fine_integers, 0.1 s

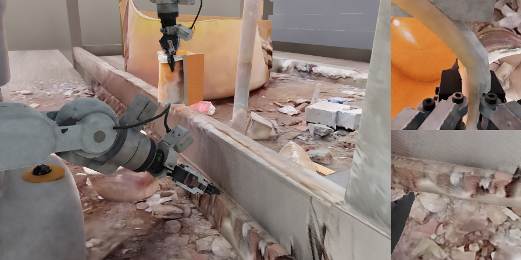R 422 -214 274, 80 13 -59, 16 -99 0, 92. L 554 288 447, 11 10 -99, -75 -64 -14, 10. Camera 128 -768 611, 41 85 -32, 90 -44 1
42179,-21443,27424,-27310,-2291,-13843,9220,55410,28791,44689,-27283,12639,-871,974

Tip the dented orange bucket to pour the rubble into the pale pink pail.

42179,-21443,27424,-27310,-2291,-13844,9220,57042,29997,44093,-26856,12407,-1341,0
